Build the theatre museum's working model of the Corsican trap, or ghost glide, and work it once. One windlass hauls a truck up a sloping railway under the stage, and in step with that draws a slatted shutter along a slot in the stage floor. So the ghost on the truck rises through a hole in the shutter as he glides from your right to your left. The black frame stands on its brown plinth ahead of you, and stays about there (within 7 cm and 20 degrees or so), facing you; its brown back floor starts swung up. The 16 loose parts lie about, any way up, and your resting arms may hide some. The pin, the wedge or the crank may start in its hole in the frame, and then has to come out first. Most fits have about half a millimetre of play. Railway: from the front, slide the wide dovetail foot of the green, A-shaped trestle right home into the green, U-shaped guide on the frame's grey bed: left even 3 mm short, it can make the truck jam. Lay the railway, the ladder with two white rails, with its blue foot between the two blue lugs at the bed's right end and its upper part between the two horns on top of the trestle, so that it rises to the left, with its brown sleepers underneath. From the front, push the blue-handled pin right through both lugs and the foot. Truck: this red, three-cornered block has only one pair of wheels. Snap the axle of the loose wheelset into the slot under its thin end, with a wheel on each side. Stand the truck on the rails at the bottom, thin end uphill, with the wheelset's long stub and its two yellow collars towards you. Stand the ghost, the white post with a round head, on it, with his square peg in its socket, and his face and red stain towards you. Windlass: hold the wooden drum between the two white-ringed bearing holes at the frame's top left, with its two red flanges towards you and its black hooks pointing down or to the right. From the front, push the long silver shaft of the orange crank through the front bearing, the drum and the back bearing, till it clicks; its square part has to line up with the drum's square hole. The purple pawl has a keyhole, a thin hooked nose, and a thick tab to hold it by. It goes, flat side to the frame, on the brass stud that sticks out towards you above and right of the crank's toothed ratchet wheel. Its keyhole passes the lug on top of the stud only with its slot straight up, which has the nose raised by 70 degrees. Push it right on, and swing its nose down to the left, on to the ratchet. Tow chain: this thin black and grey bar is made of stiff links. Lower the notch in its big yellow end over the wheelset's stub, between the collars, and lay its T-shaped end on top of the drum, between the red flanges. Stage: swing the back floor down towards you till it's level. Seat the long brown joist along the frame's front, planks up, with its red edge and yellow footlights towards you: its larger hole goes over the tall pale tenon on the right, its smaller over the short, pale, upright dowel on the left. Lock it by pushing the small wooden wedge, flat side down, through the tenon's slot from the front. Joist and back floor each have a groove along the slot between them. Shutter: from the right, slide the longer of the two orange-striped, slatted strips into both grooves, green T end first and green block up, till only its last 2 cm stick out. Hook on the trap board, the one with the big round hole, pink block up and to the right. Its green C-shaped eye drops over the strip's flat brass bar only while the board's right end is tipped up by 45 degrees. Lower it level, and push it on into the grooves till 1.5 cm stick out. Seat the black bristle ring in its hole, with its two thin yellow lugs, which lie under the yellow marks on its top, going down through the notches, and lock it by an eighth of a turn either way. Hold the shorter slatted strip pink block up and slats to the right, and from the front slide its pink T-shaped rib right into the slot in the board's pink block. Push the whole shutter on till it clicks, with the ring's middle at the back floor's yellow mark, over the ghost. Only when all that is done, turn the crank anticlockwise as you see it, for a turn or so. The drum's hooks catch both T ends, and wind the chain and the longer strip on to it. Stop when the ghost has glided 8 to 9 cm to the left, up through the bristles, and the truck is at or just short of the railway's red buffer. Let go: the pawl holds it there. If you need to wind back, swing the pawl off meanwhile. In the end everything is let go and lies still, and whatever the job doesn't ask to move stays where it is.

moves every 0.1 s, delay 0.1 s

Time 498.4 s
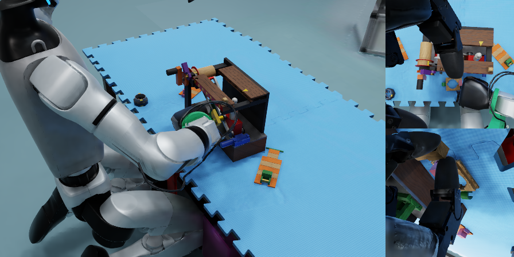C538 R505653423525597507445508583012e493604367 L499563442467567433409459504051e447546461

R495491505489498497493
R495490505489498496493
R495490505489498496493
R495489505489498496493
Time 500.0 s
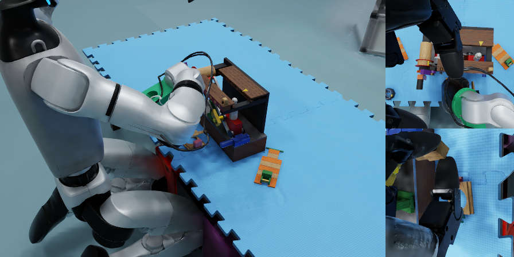C538 R503636421554569451454572552012e498596381 L499563442467567433409459504051e447546461

R499482497489499493493
R500482497489500492493
R500482498489500492493
R501482498490500492493
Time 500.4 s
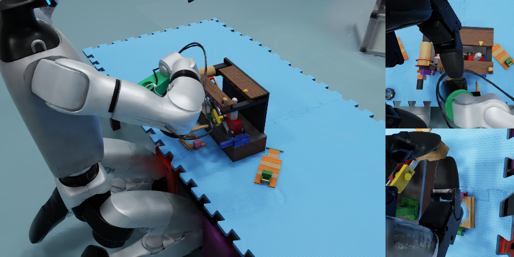C538 R504630419561555443462583540012e499593385 L499563442467567433409459504051e447546461

R502482498490500492493
R503481498491500492493
R503481498491500492493
R503481498492501491493
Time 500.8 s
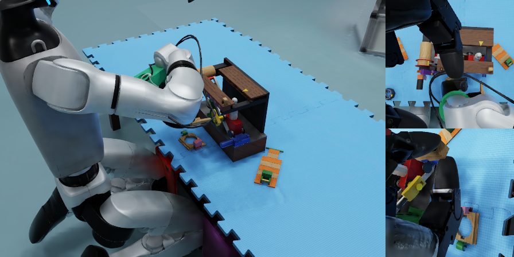C538 R505624418566541437471591529012e499590388 L499563442467567433409459504051e447546461

R503481499492501491493
R504482499493501492493
R504482500493501493493e501481508
R504485500494502493493e501480507
